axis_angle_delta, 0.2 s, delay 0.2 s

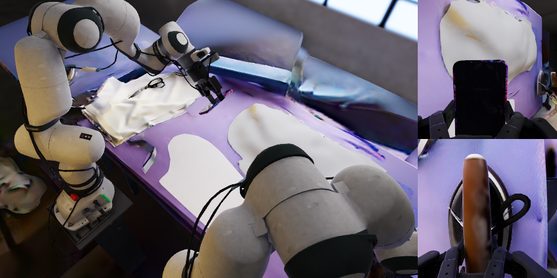R 408 -593 116, -1 1 -100, -8 -100 -1, 40. L 579 192 185, 5 -73 -68, -7 -68 73, 73. Camera -84 -364 1060, 45 41 -80, 67 -74 0

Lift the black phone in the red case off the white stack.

right position: 0.1 -0.3 -1.9; rotation: -0.45 -0.83 -0.32 0.8; gripper: 0.0
left position: -0.6 -4.7 4.1; rotation: -0.95 0.05 0.30 17.8; gripper: 3.3
